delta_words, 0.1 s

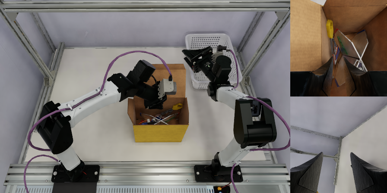R 183 699 640, -45 2 89, 31 94 13, 56. L 65 752 410, 77 64 -1, 0 -1 -100, 19. Camera 954, -1 86 51, 100 1 0

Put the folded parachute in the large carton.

R right 0 tipaway 0 open 1 L up 2 tipaway 0
